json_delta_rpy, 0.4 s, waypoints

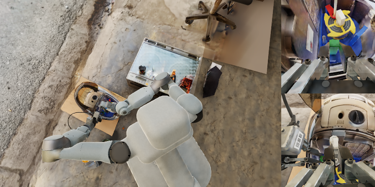R 393 263 267, 50 51 -70, 72 -69 0, 8. L 368 293 154, 40 -54 -74, -79 -62 2, 16. Camera 23 89 1531, 23 -13 -96, -49 -87 0

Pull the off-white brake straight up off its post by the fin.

{"right": {"position": {"x": -1.5, "y": -0.3, "z": -2.1}, "rotation": {"roll": -0.2, "pitch": 0.1, "yaw": 0.0}, "grip": 0.00}, "left": {"position": {"x": -0.1, "y": 0.1, "z": 0.0}, "grip": 0.10}}
